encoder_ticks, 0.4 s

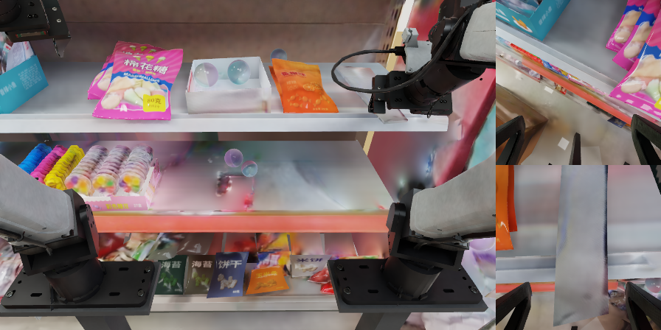R joints -18 54 40 -32 -12 -11, 280 -296 344, 71 -1 -70, -3 -100 -2, 86. L joints 20 57 75 -71 -6 -8, 215 338 465, 53 30 -79, 50 -87 0, 97. Camera -249 2 598, 80 -2 -60, -1 -100 1
1842,2663,2504,1685,1909,1920,86,2280,2695,2902,1242,1982,1962,97

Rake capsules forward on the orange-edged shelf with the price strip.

1859,2716,2457,1771,1945,1939,82,2280,2695,2902,1242,1982,1962,98
